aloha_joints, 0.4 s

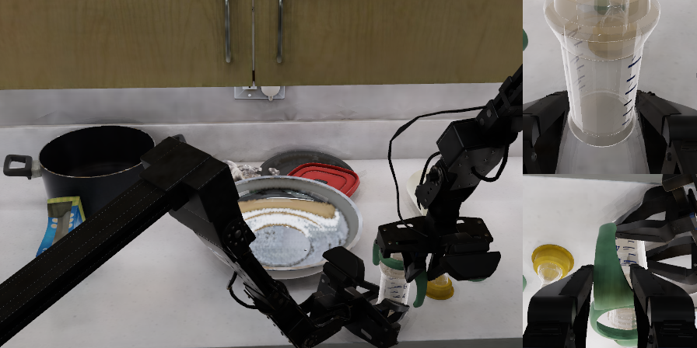R joints 11 19 38 -4 20 -171, 366 -231 117, 21 1 -98, -9 100 -1, 24. L joints -48 72 -13 9 -47 -3, 418 -212 23, 56 -79 -25, -82 -57 0, 46. Camera -293 24 670, 87 -3 -49, -3 -100 0
[-0.837, 1.255, -0.231, 0.163, -0.814, -0.052, 0.70, 0.192, 0.328, 0.658, -0.073, 0.357, -2.989, 0.37]

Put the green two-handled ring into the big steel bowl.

[-0.837, 1.257, -0.233, 0.163, -0.815, -0.052, 0.87, 0.206, 0.167, 0.603, -0.054, 0.563, -3.001, 0.00]
